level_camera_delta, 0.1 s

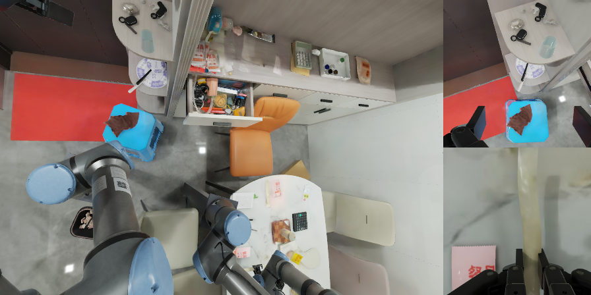R 590 1023 -652, 12 99 0, -2 0 -100, 16. L -224 440 322, 15 87 47, 95 0 -31, 88. Camera 1086, 34 94 9, 94 -34 0

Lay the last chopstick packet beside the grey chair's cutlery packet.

R500512500500500500485
